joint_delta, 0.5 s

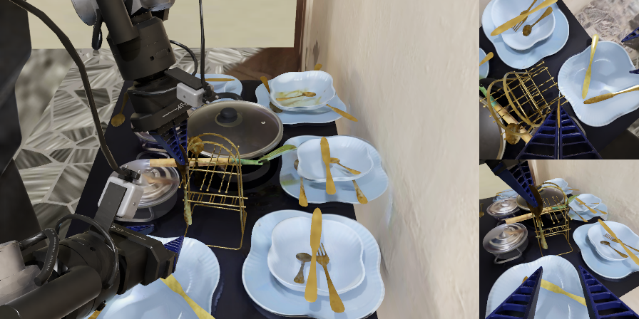R joints 10 -40 -8 -125 -93 63 -149, 309 -143 185, 40 82 -41, 90 -44 0, 51. L joints -70 41 -52 -127 61 95 36, 325 0 215, 31 -27 -91, -64 -77 1, 4. Camera 416 -605 692, 1 78 -62, 100 -1 0

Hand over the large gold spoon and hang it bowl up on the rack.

R500500500500500500500501 L448475441499476545273496
